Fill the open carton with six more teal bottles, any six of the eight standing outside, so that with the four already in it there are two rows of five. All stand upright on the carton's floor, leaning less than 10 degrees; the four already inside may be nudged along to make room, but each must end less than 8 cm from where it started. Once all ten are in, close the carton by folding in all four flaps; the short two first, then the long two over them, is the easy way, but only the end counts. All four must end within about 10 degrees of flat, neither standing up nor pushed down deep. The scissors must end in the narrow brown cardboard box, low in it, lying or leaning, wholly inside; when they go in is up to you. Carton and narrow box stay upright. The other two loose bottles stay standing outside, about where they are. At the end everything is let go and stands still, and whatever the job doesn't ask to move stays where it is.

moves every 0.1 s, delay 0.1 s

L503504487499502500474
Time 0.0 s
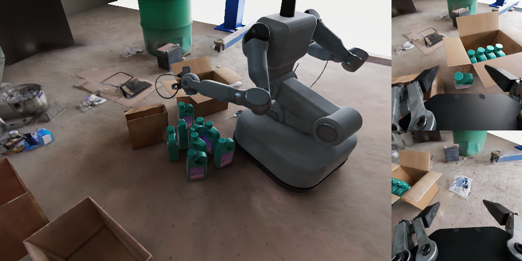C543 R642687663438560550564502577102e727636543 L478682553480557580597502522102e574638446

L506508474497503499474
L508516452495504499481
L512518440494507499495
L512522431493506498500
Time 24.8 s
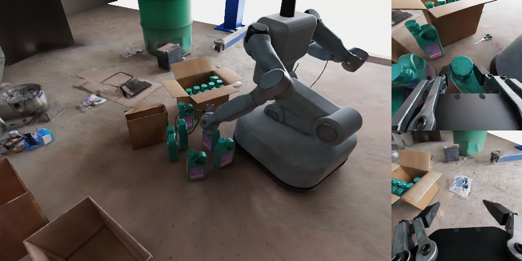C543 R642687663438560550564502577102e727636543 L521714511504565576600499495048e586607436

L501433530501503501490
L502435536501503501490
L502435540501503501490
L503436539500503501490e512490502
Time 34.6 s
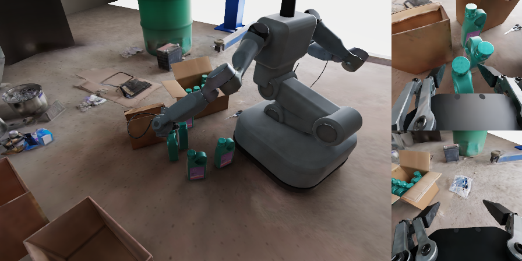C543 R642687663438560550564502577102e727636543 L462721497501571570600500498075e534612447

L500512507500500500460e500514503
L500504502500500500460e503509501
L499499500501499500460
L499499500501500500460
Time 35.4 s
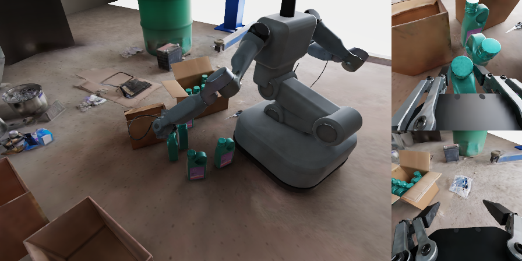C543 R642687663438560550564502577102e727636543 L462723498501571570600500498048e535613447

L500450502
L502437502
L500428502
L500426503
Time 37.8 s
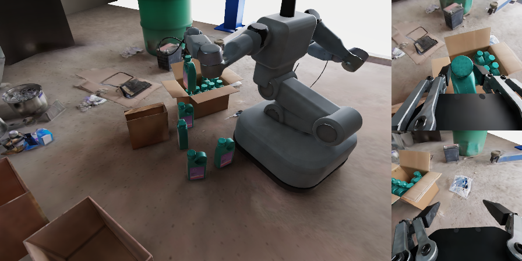C543 R642687663438560550564502577102e727636543 L488657605485571569598500521048e512597463

L522505567500498501490
L518506566500497500490
L519508564499497500490
L516507562499497500490
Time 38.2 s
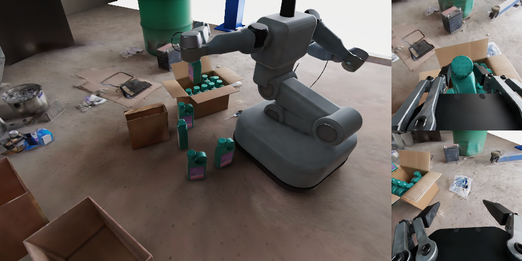C543 R642687663438560550564502577102e727636543 L496658633482571568597501525048e494594491

L513506547
L507503534500498500490
L502502516
L501500505
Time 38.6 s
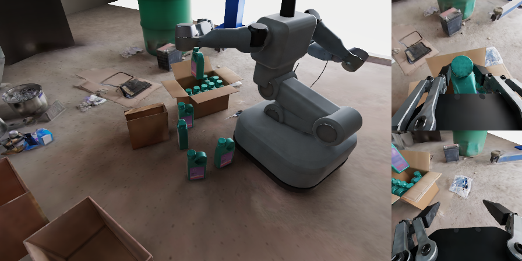C543 R642687663438560550564502577102e727636543 L501660648481571568596501527048e488593510

hold
hold
hold
L500514499
L500527499
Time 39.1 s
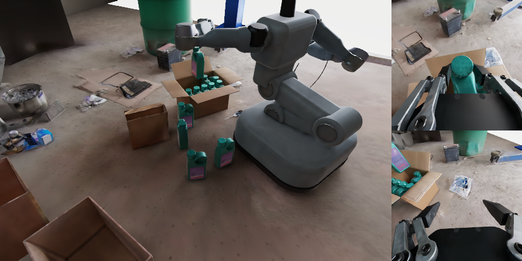C543 R642687663438560550564502577102e727636543 L500661649480571568596501528048e488594512

L501539497
L502542497
L503552498e499505514
L504559499e499505521
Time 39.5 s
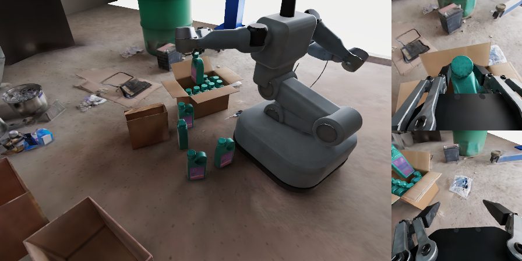C543 R642687663438560550564502577102e727636543 L500677649480570568596500528048e488598515

L504564498
L503565498
L505567498
L504566498e503512535
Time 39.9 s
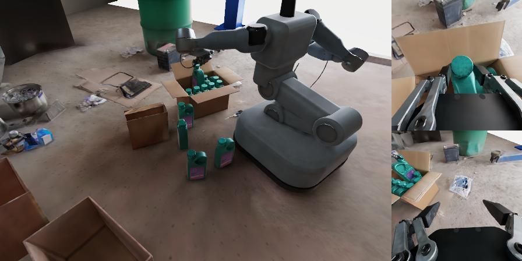C543 R642687663438560550564502577102e727636543 L502702649480570568596500528048e488603525

L503554498e503505535
L499542497
L498529499
L500526498e503501520
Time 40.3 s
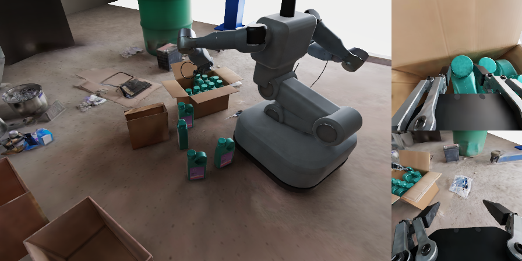C543 R642687663438560550564502577102e727636543 L503719649480571568596500528048e489606535

L500514499e502496516
L499503500
L498499501
L500499501
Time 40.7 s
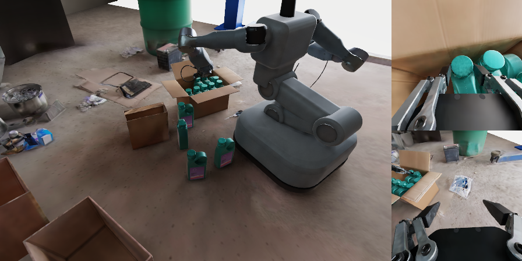C543 R642687663438560550564502577102e727636543 L503723649480571567596500528048e490607539

hold
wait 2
L501499501500500500514
L501500501500500500509
L500500500500500500508
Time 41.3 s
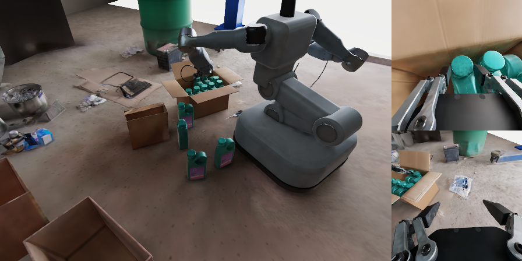C543 R642687663438560550564502577102e727636543 L503723649480571567596500528055e490607539

hold
hold
hold
L501485497
L501470494
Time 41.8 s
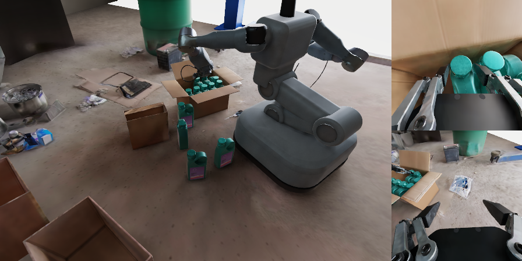C543 R642687663438560550564502577102e727636543 L503721648480572567596501528056e489604536

L500462482501502500500
L500463469e495467462
L496478447500504499519e498473446
L495489435500506499519
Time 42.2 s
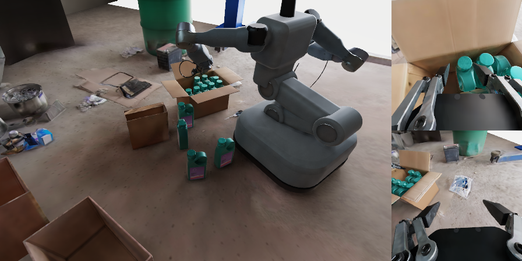C543 R642687663438560550564502577102e727636543 L501707637483570569597500524062e489596520

L489500425498505500514
L492499427499505499500
L490498428500504499500
L490498428500504499500
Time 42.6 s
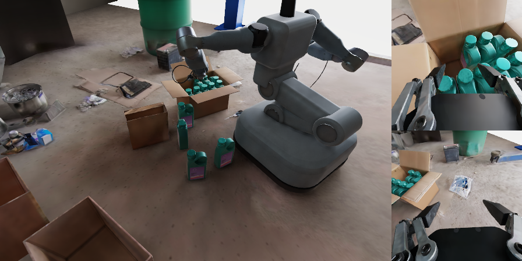C543 R642687663438560550564502577102e727636543 L496707606488571569599501516075e498595486

L489498429500504499500
L487498430500503499500
L483497431501503500500
L481499428500503501500
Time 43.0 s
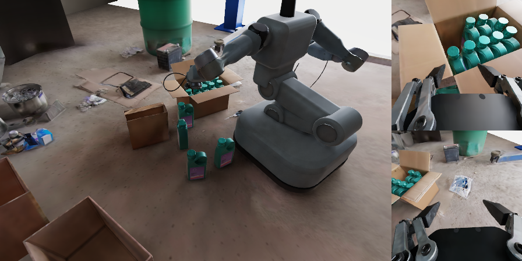C543 R642687663438560550564502577102e727636543 L493706577495571571600500507075e522601454

L481501425499503501500
L482501425499504500500
L482502424499504500500
L481503423499503501500e529495487
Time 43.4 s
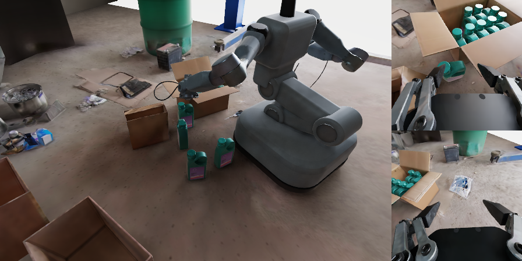C543 R642687663438560550564502577102e727636543 L488705548501570571600499499075e540599442

L482503422498503501500e524499490
L481502423499503501500
L481502426499504501500
L483503426498503500500
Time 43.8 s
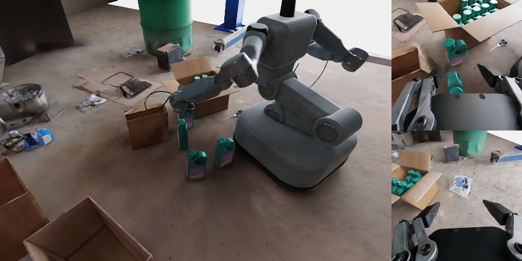C543 R642687663438560550564502577102e727636543 L483705519506570571600500491075e546598440

L486509446498502500500
L489516465
L495522491e493517504
L499527504e493519504
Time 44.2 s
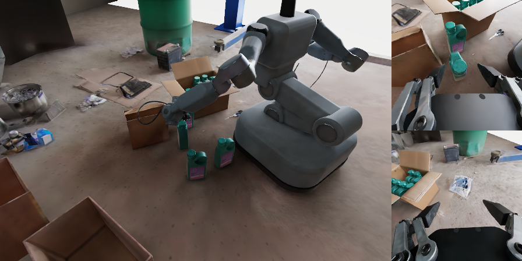C543 R642687663438560550564502577102e727636543 L479711504508571570599500489075e545600440

L500516509
L501505503
hold
hold
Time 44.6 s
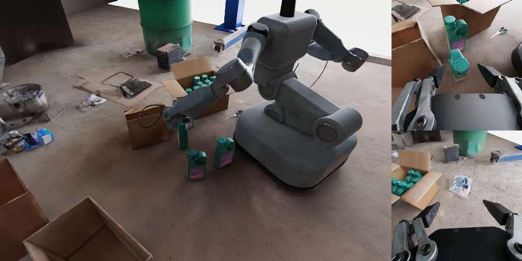C543 R642687663438560550564502577102e727636543 L480715506508571570599500489075e543605441

L500511503
L501521508
L502523512
L502522512
L501512507500500500460e499511502
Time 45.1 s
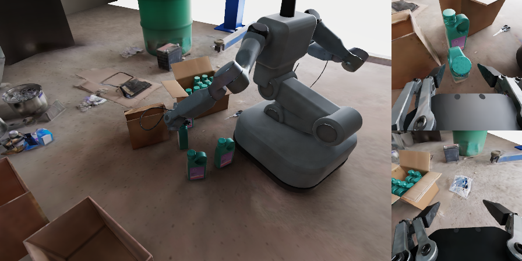C543 R642687663438560550564502577102e727636543 L480723510507571570599500489075e541607443

L501504502500500500460e503507500
L500500500500500500460
L499499500500500500460
L499500500500500500460
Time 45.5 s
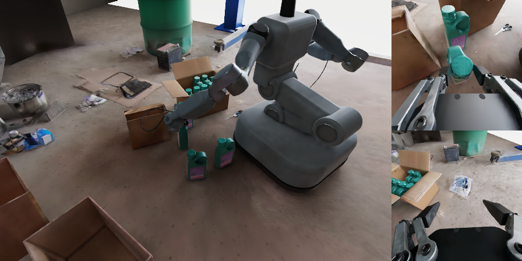C543 R642687663438560550564502577102e727636543 L480724511507571570599500489048e541609443

L500500500500500500460
L500484500
L500469500
L500447504
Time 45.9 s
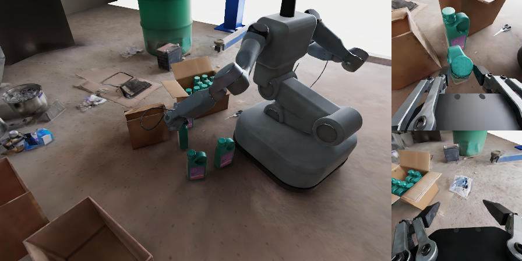C543 R642687663438560550564502577102e727636543 L480719510507571570599500490048e543606441

L501433506
L501426514
L502426519501500501490
L504428529501499501490e528491493
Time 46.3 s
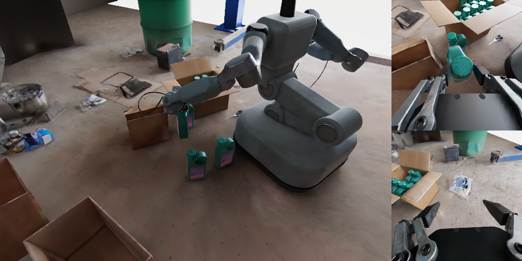C543 R642687663438560550564502577102e727636543 L480691514507571570600499491048e552597438

L504432535e524499494
L505436547501499502490
L506441553501498502490
L510454561501498501490
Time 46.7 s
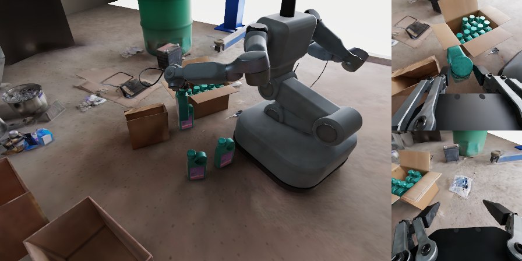C543 R642687663438560550564502577102e727636543 L481666530503571570600499496048e557596436

L510464567501498501490e485514503
L513478573501498501490e474517506
L512484576501497501490
L515494575500498500490
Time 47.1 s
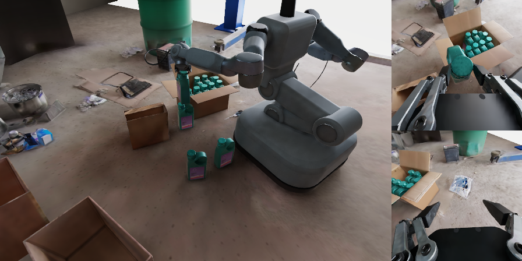C543 R642687663438560550564502577102e727636543 L483657558498571570600500504048e548598439

L514500575501498501490
L515503574501498500490e443496527
L516503574500498499490e438490536
L515506571499497500490
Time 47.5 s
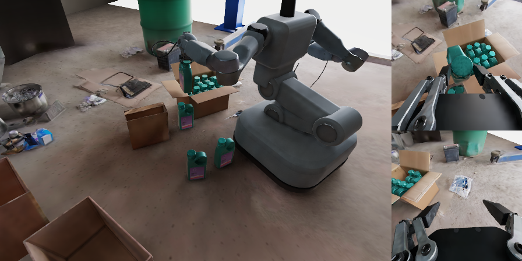C543 R642687663438560550564502577102e727636543 L486657589493571570599500510048e526599451

L514506572499497500490
L514505570500497500490
L510504568500497500490
L507504552
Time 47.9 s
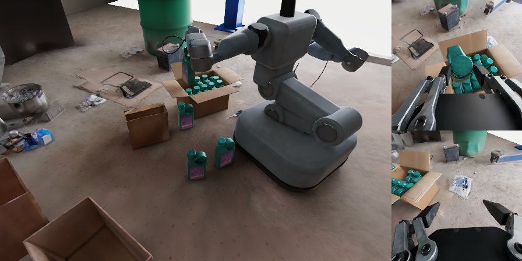C543 R642687663438560550564502577102e727636543 L491659618489571570599500516048e504596471

L504502537500498500490
L500503517
L501502505
hold
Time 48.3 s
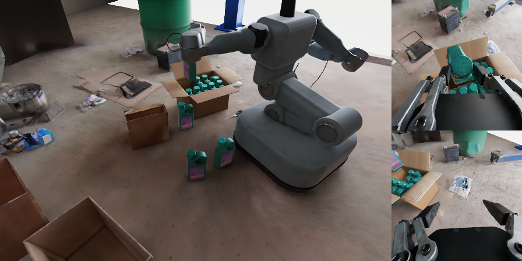C543 R642687663438560550564502577102e727636543 L492660627488571570598500518048e496594484

hold
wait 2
L501514500
L501527500
L502539498
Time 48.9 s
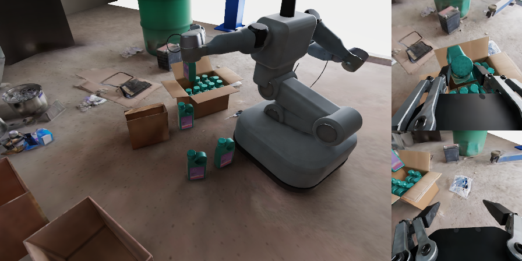C543 R642687663438560550564502577102e727636543 L492664628487570570598500518048e496595485

L502541499
L504550499
L504558499
L505564498
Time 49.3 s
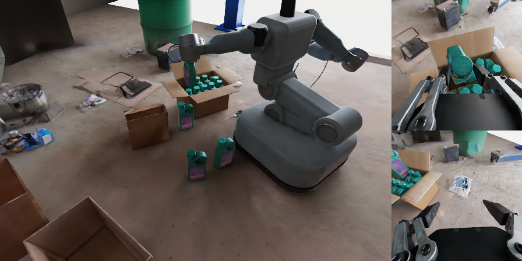C543 R642687663438560550564502577102e727636543 L493683628488570570598500518048e493597491

L503565498e489503533
L503565498e489503539
L501564497
L500553497
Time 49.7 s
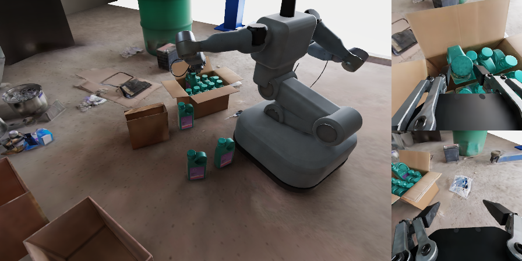C543 R642687663438560550564502577102e727636543 L494707629488570571598499518048e490600504

L501544496
L500531498e496501529
L500524499e497496529
L498512499
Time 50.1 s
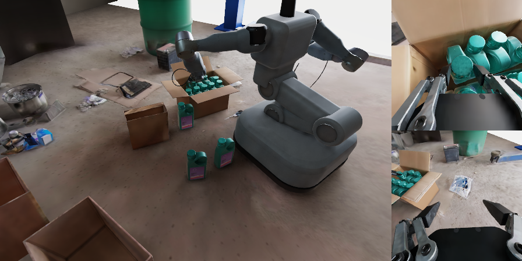C543 R642687663438560550564502577102e727636543 L495722629488571570598499518048e488603514

L498503499
hold
L500498501
hold
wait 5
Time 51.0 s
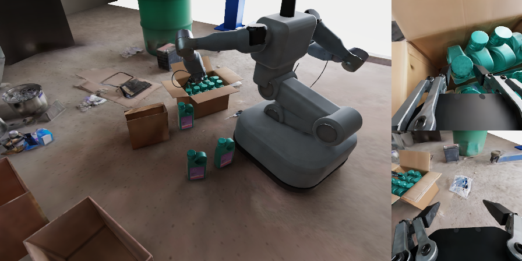C543 R642687663438560550564502577102e727636543 L495723628488571569598500518048e488602517

L500500500500500500514
L500500500500500500510
L500500500500500500508
hold
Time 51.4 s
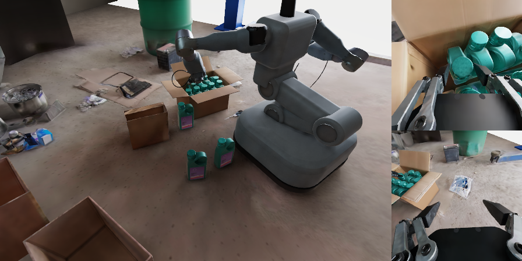C543 R642687663438560550564502577102e727636543 L495723628488571570598500518056e488602516

hold
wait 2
L500486498
L501472496
L501461485500496500500
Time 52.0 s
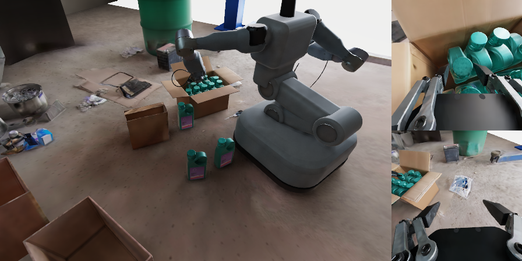C543 R642687663438560550564502577102e727636543 L495718627488571569598500518056e489600511

L502459473500492500500e507480458
L505469453500484500519e512488450
L507479439500479499519
L512487431499477497513
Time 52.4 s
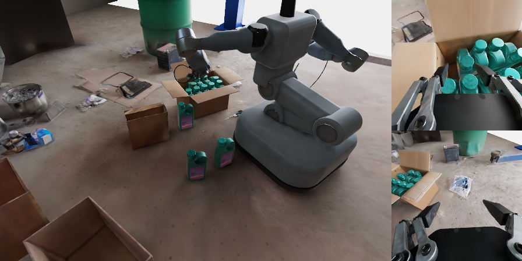C543 R642687663438560550564502577102e727636543 L493705608471571564592501540072e493595493

L509487432499477498500
L510489433499477498500
L509493431499476498500
L509496431500476498500
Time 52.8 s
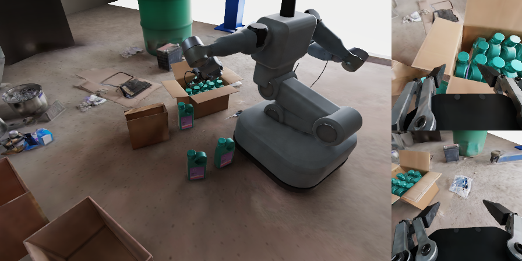C543 R642687663438560550564502577102e727636543 L493700579451572549572501570074e504596472

L508498429499476498500
L507501428498476498500
L506502429499476498500e542501460
L506505428499476498500e550502458
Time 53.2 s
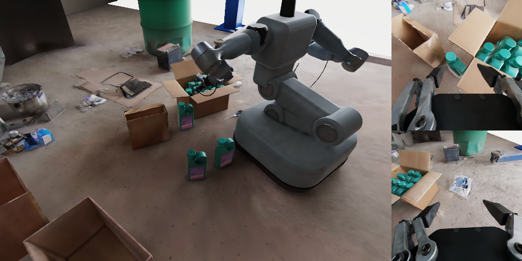C543 R642687663438560550564502577102e727636543 L495699549438573529543500590074e518595457

L505505429500475498500
L504505430500475498500
L504506428499475499500
L504506427499475499500e566496473
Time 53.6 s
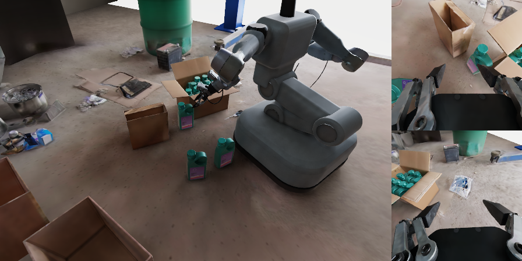C543 R642687663438560550564502577102e727636543 L496700520433574506507499600074e540594443

L503507425498475498500e575497475
L502506426499475498500
L499503429500475500500
L499503426499475500500e561499495
